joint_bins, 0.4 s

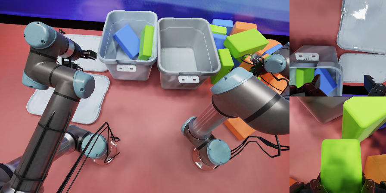R joints 40 -87 105 -103 -79 -289, 447 -547 200, 10 18 -98, 86 -51 -1, 68. L joints 72 -127 111 -103 -82 -15, 371 365 428, 51 -1 -86, 1 100 -1, 88. Camera -134 49 999, 47 2 -88, 5 -100 0

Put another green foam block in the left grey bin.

146 117 92 168 109 165 81 128 128 128 128 128 128 255
